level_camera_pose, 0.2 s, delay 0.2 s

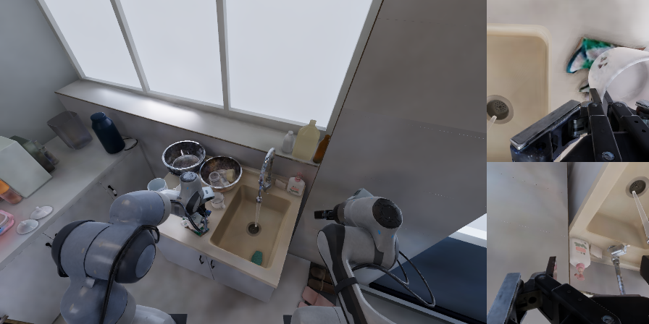R 338 744 415, 0 88 47, -100 0 0, 88. L -220 1023 557, 1 100 0, -94 0 35, 7. Camera 1133, 0 73 68, 100 0 0
R585686354500588547400500500088 L445756389501600500406500535007

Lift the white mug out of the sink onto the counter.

L444749388499600500406500535000
